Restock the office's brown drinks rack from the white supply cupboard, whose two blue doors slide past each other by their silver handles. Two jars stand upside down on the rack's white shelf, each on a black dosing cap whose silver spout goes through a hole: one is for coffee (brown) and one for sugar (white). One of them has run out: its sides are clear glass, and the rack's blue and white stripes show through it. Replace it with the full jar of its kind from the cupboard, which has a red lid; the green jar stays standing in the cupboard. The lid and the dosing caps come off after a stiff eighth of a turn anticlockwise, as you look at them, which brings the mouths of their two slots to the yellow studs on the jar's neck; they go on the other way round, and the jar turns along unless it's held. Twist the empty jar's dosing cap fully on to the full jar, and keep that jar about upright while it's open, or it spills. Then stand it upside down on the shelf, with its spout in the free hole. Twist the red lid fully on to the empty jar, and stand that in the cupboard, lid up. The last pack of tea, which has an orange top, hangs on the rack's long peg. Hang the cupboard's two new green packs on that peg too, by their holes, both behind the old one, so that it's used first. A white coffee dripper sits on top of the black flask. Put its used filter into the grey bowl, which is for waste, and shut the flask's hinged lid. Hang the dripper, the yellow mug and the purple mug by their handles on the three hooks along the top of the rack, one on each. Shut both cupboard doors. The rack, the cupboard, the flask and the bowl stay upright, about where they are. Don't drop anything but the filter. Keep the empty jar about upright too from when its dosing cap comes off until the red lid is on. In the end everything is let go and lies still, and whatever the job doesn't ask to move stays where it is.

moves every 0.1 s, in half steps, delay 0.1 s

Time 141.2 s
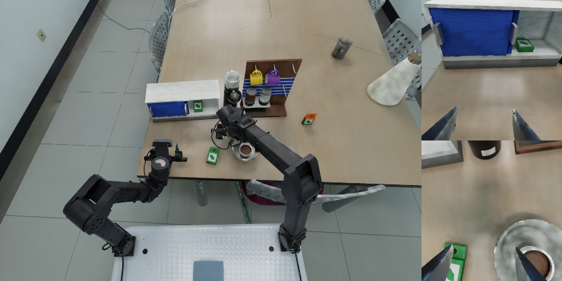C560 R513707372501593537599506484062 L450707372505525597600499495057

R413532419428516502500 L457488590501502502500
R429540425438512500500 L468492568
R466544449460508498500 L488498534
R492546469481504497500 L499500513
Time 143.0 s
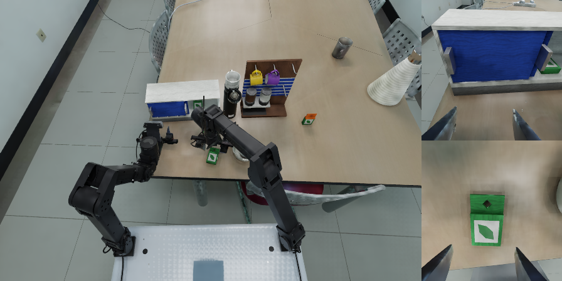C560 R499719360502600499597498475062 L443706387505526597600500495057

R496570501
R493562506
R494538508
R495518505
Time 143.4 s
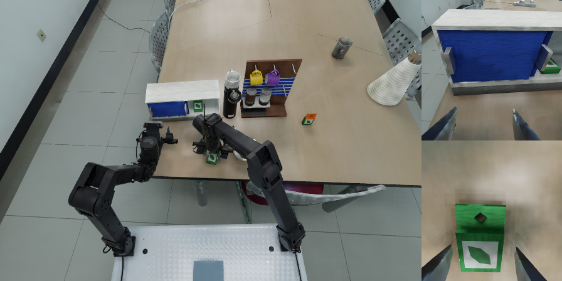C560 R499730359502600499597498475062 L443706387505526597600500495057

R497506505
R499504502
R499504502
R499504502
R499504502
hold
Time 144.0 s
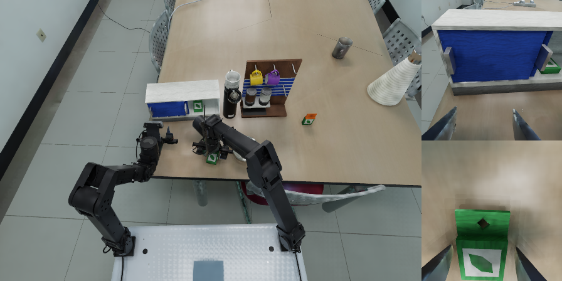C560 R499730359502600499597498475062 L443706387505526597600500495057

hold
hold
hold
R500500500501500502469 L500500500500500500492
R500500500501500502469 L500500500500500500492
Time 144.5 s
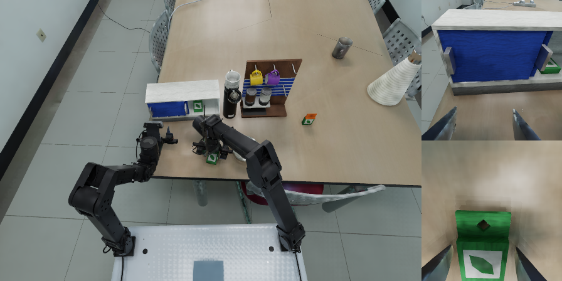C560 R498730360501600500597499475051 L443706387505526597600500495055

R500500500500500500480 L500500500500500500495
R499498498500500500488
R501498498498500501488
R501498498500500500488
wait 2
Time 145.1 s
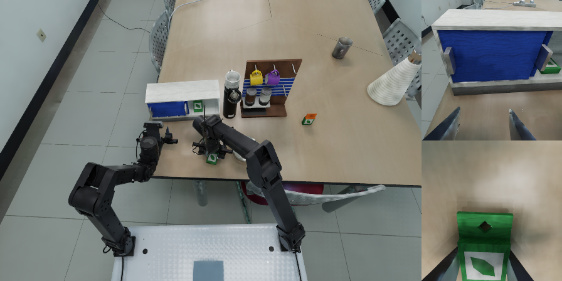C560 R498731360501600500597499475044 L443706387505526597600500495050

R500482500
R500466500
R509440504504498501490
R521422509510498499490
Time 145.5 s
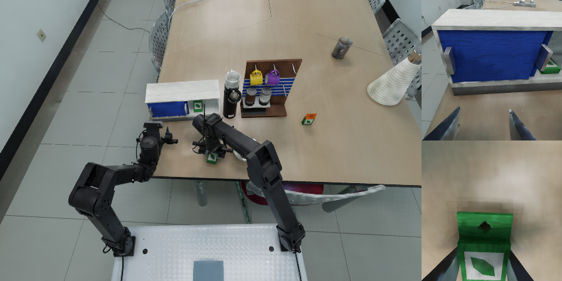C560 R499726360502600500597498475044 L443706387505526597600500495050

R557412529530496496490
R586412544548494494490
R607418561560494493490 L523502510
R604422568564492492490 L548504519499496498500
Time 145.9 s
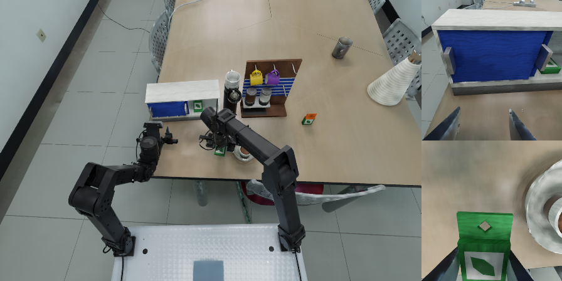C560 R513710365503597523598502478044 L444705387506525597600500494050

R607440569566490491490 L587512531496492499500
R612454572570490490490 L605518539493486498500
R615472578574488491490 L617520544491486498500
R617480583579488492490 L614522543491484498500
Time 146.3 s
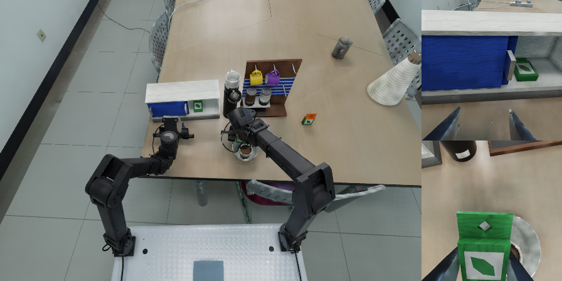C560 R535703375505581558599504485044 L466706395503527596600500497050

R619482585580488492490 L603524546492484500500
R615478584582486491490 L593528548494486500500
R612472583584484491490 L546532548494488502500
R612466581586484490490 L507532544496492501500
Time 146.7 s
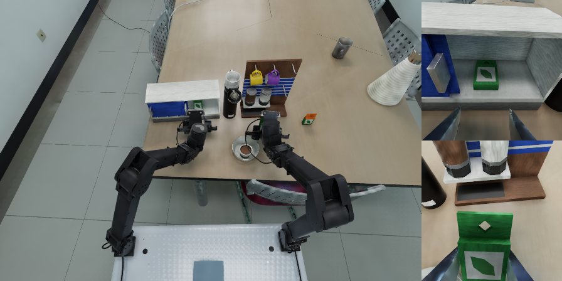C560 R560706388505548588600504492044 L485710404498530595600500502050

R608466575582484489490 L489522528498494501500
R603462570580484490490 L489510513
R564460572560488491490 L499502502
R525460574540490494490 L500502500
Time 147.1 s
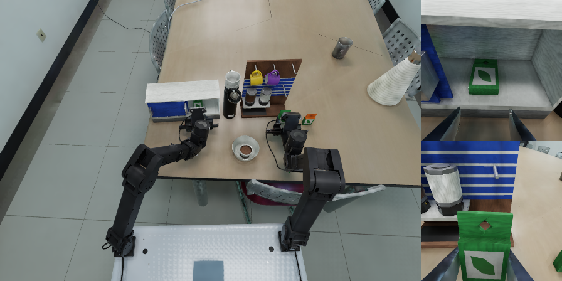C560 R582707401503510599600502497044 L483713407495530595600500505050

R497462559522492496490
R493482535510496497490 L498504499
R496490524 L498504501
R495494522
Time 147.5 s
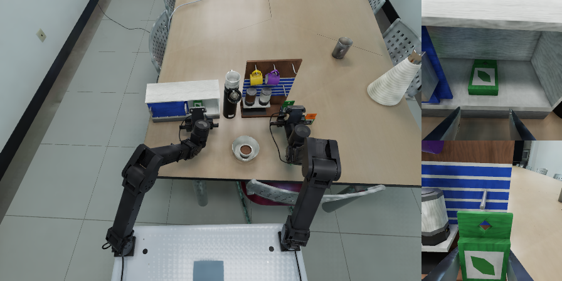C560 R581703410499502600600501501044 L483713407496530595600500505050

R497496519
R498496515
R498494509
R499492504
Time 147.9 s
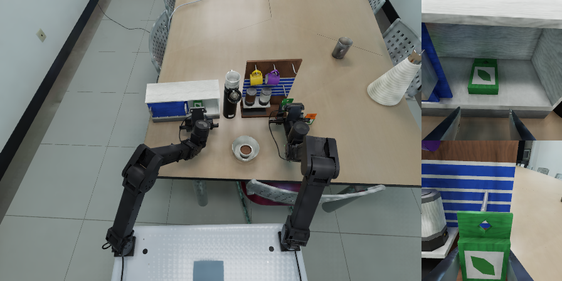C560 R581703412499503600600501501044 L483713407495531595600500505050

R499492502
R499492502
R499492502
R498492501
R498494501
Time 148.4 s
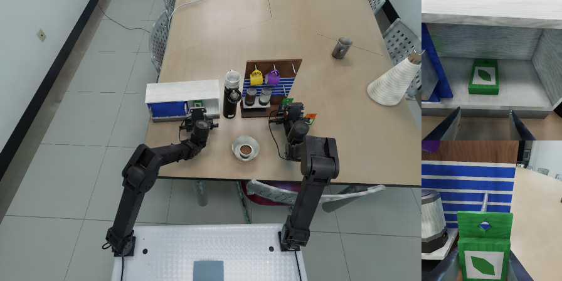C560 R581702413499502600600500501044 L483713407495530595600500505050

hold
hold
hold
R499500504
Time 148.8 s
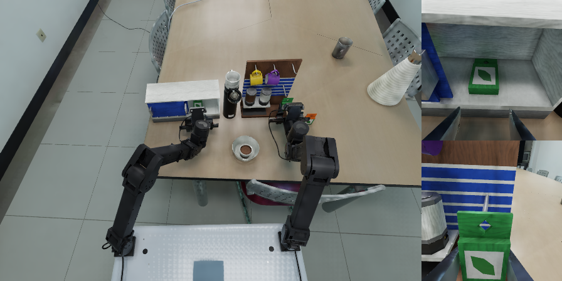C560 R581702413499501600600500501044 L483713407495530595600500505050

R498500507
R497500511
R495502514
R497504513
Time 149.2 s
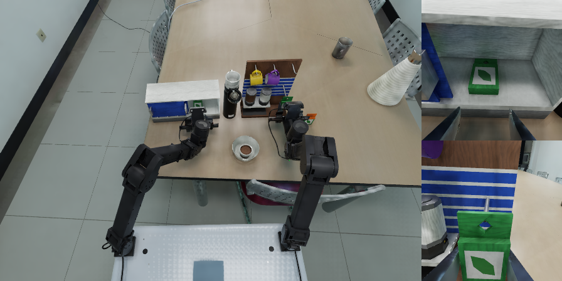C560 R581701415499500600600500501044 L483713407495530595600500505050

R499506513
R500506515
R499506513
R499506513
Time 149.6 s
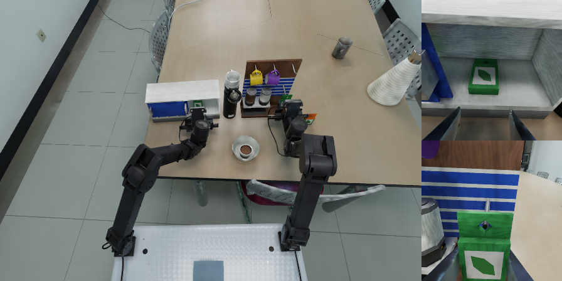C560 R580702417499500600600500501044 L483713407495530595600500505050

R500504515
R500502515
R500500515
R500500515
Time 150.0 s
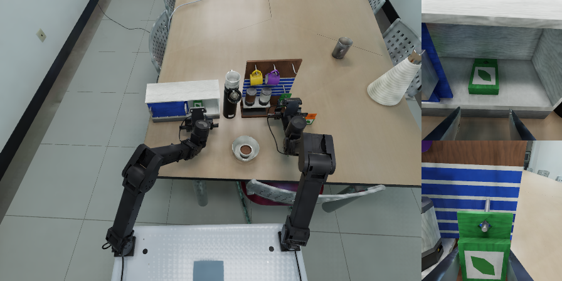C560 R580702420499501600600500501044 L483713407495530595600500505050

R499500513
R499500513
R500500515
R500500515
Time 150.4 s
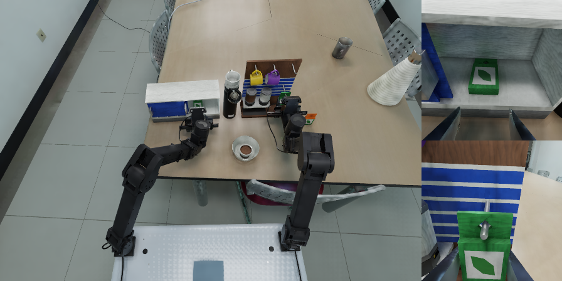C560 R580703422499501600600500501044 L483713407495530595600500505050

R500500515
R500500515
R499500513
R499500513
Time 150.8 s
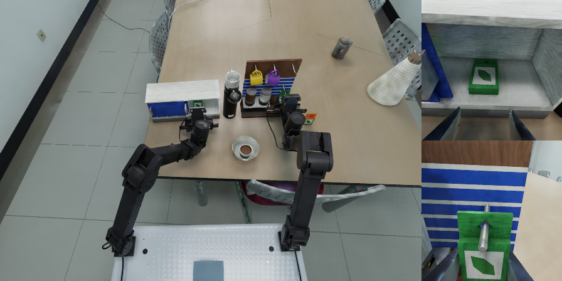C560 R580703425499501600600500501044 L483713407495530595600500505050

R500500515
R500500515
R500500515
R498502515
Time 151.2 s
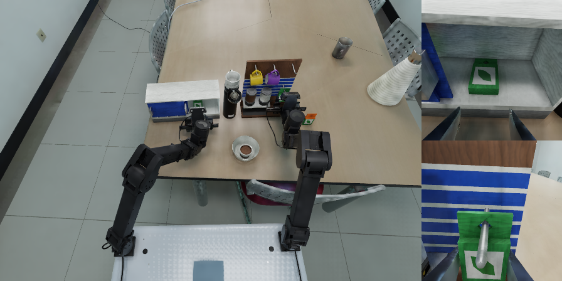C560 R580703427499501600600500501044 L483713407495530595600500505050

R499502513
R499502513
R498500515
R499502513
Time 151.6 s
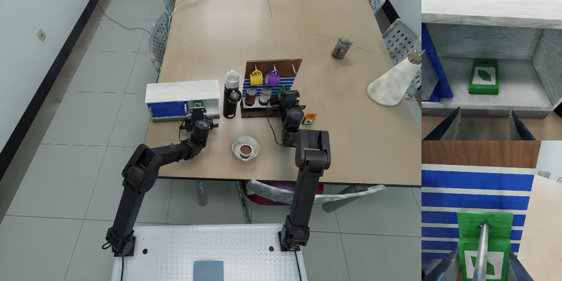C560 R580703430499501600600500501044 L483713407495530595600500505050

R499502511
R499502511
R500502506
hold
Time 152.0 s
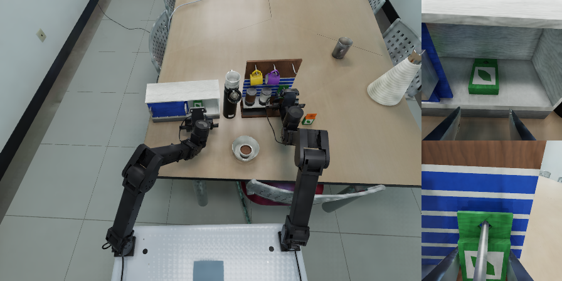C560 R580703432499501600600500501044 L483713407495530595600500505050

hold
hold
R501502502498498501514 L501502504
R498502501500498500514 L500504508
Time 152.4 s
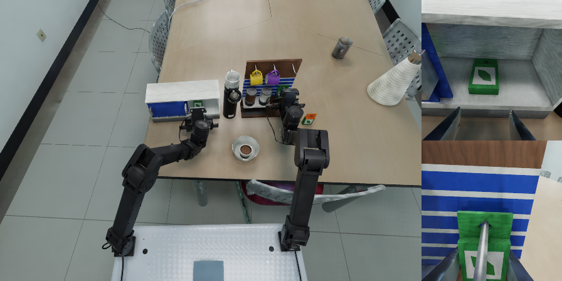C560 R580703432499501600600500501045 L483713408495530595600500505050

R500500500500500500511 L498508515
L497508521
R502502458 L498510523
R502504419 L500510523
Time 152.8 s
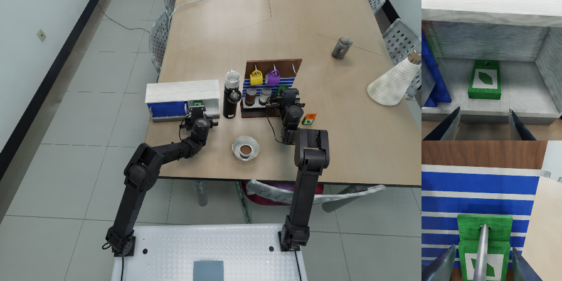C560 R580704430499502600600500501056 L482715411494530595600499506050

R501494399 L501510518
R503480398506498500500 L502506514
R504482437 L504502507
R500484477 L505500503
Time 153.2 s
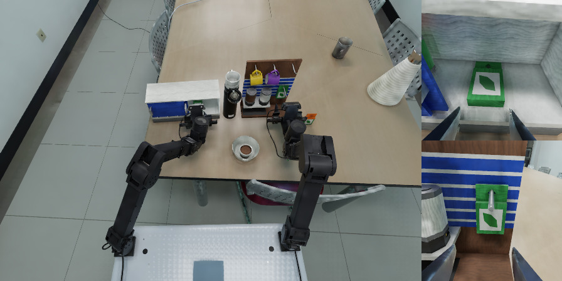C560 R580704412499502600600500501056 L482716414494530595600499507050

R499492496
R497494497
R498494499
R498494499
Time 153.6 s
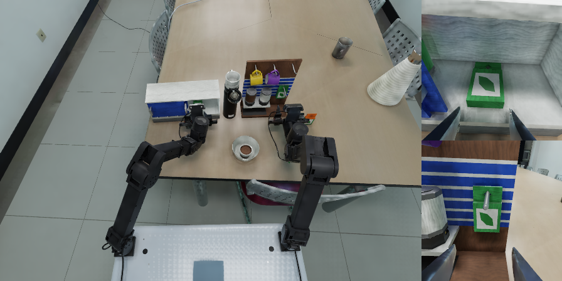C560 R581704412499502600600500501056 L482716414494530595600499506050

R498494499
R498496499
hold
hold
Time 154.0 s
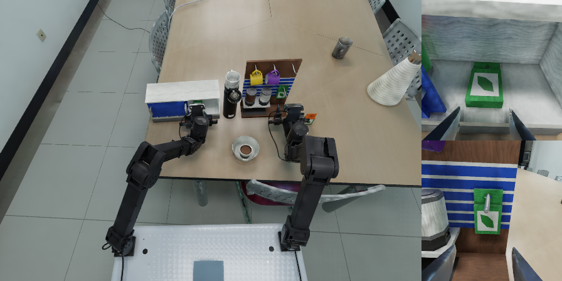C560 R580703412499501600600500501056 L482716414495531595600499506050

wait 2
L499502504
L501504510500498500500
L498506517500492500500
L493506520500488500500
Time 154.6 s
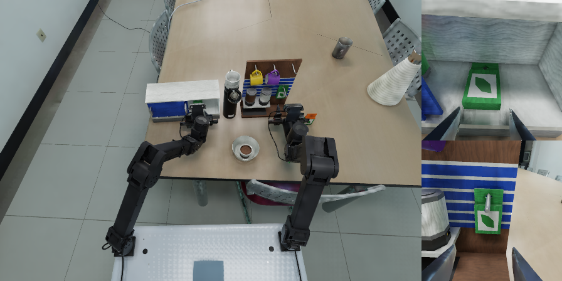C560 R580703412499501600600500501056 L483717416494530595600499506050

L489508519500486500500
L489506519500486500500
L490504511500490500500
L491502504499494498500
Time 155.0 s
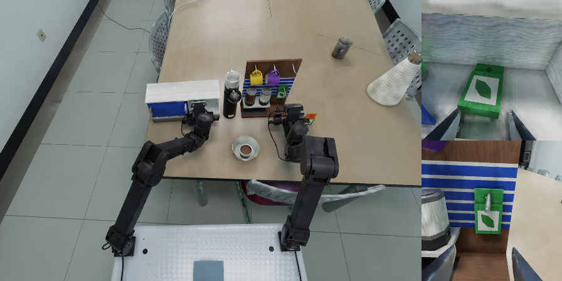C560 R580703412499501600600500501056 L483718419488530595599501512050

L492500502
L494500502
L494500502
L494500502
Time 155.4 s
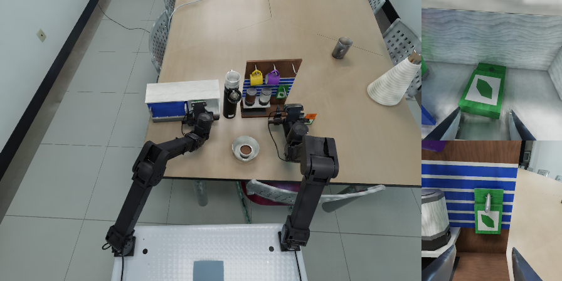C560 R580703412499501600600500501056 L482718419488531594599500513050

L494500502
L496500501
hold
hold
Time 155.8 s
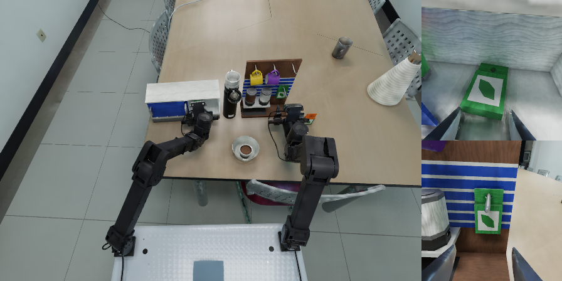C560 R580703412499501600600500501056 L482718419487530594599500514050

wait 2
L499498498500506500508
L497496495500512500508
L498492494502516499505
L500488494502518501500
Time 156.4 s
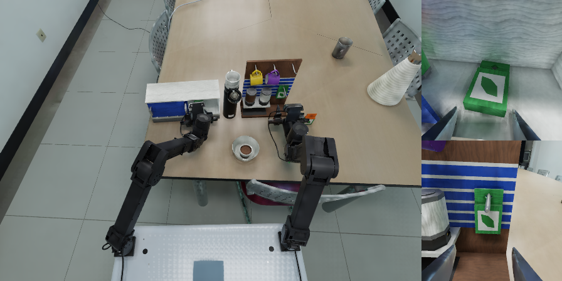C560 R580703412499501600600500501056 L481719418492531595600499509057

L502488501502512501500
L503490510502508499500
L504492514
L506498515
